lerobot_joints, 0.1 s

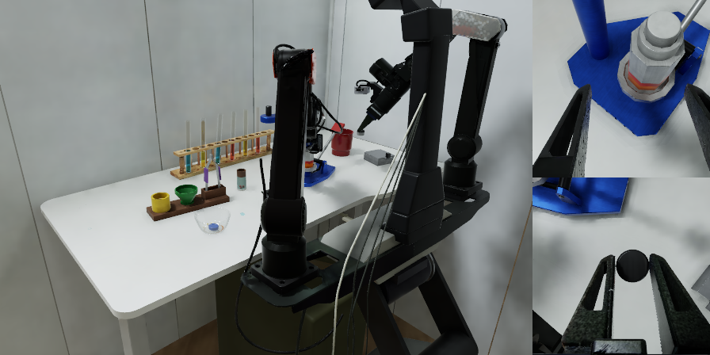R joints 12 85 -36 2 6 -12, 294 -243 155, 52 25 -82, 43 -90 0, 23. L joints -49 120 -45 -49 9 -2, 332 -23 120, 66 -56 -50, -65 -76 0, 63. Camera -496 756 501, 73 -57 -39, -61 -79 0
{"right_j1.pos": 12.3, "right_j2.pos": 85.2, "right_j3.pos": -36.2, "right_j4.pos": 1.7, "right_j5.pos": 6.5, "right_j6.pos": -11.8, "right_grip.pos": 24, "left_j1.pos": -49.0, "left_j2.pos": 119.7, "left_j3.pos": -44.9, "left_j4.pos": -48.9, "left_j5.pos": 9.2, "left_j6.pos": -1.5, "left_grip.pos": 66}

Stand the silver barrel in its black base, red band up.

{"right_j1.pos": 12.3, "right_j2.pos": 85.2, "right_j3.pos": -36.2, "right_j4.pos": 1.7, "right_j5.pos": 6.5, "right_j6.pos": -11.8, "right_grip.pos": 17, "left_j1.pos": -49.7, "left_j2.pos": 120.6, "left_j3.pos": -46.7, "left_j4.pos": -47.9, "left_j5.pos": 8.7, "left_j6.pos": -1.1, "left_grip.pos": 67}
